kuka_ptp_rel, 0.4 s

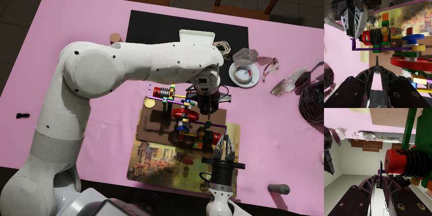R joints -22 -30 -41 -119 -148 38 66, 399 -117 189, 92 37 7, -37 93 -7, 11. L joints -28 -81 49 -75 -36 -29 -46, 463 -20 192, -6 -29 -95, -36 90 -25, 12. Camera 152 -5 960, 28 17 -95, 53 -85 0

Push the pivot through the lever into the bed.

R: PTP_REL {A1 0.10, A2 0.11, A3 0.00, A4 -0.17, A5 0.06, A6 -0.06, A7 -0.06}
R: GRIP(0.0)
L: PTP_REL {A1 -0.64, A2 0.22, A3 0.00, A4 -2.01, A5 0.11, A6 1.18, A7 0.78}
L: GRIP(0.0)
